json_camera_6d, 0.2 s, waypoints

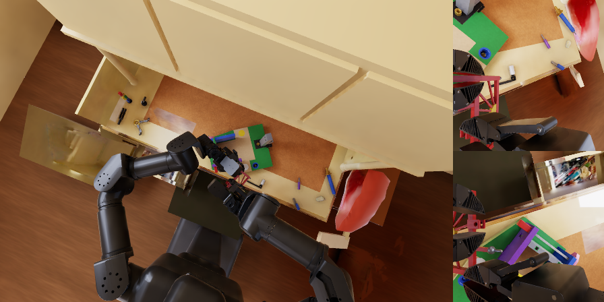R 8 146 961, -19 -23 95, 65 -76 -5, 25. L 57 83 963, 53 43 73, -65 75 3, 9. Camera 1126, 0 -12 -99
{"right": {"position": [0.008, 0.146, 0.961], "rotation": [-0.734, -0.613, -0.293, 0.652, -0.756, -0.053], "gripper": 0.025}, "left": {"position": [0.057, 0.083, 0.963], "rotation": [0.540, 0.498, -0.678, -0.655, 0.755, 0.032], "gripper": 0.009}}

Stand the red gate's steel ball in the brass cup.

{"right": {"position": [0.008, 0.145, 0.965], "rotation": [-0.723, -0.623, -0.299, 0.663, -0.747, -0.045], "gripper": 0.024}, "left": {"position": [0.057, 0.084, 0.963], "rotation": [0.546, 0.499, -0.673, -0.651, 0.758, 0.034], "gripper": 0.000}}
